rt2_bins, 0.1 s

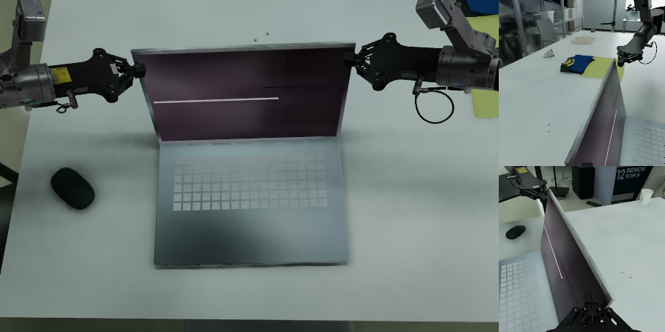R 544 -121 231, 31 88 -37, 94 -33 1, 0. L 530 218 217, 38 -85 -38, -91 -41 1, 0. Camera 138 4 864, 33 4 -94, 3 -100 -4

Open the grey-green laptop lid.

0 132 128 126 128 128 128 255 132 128 126 128 128 128 255
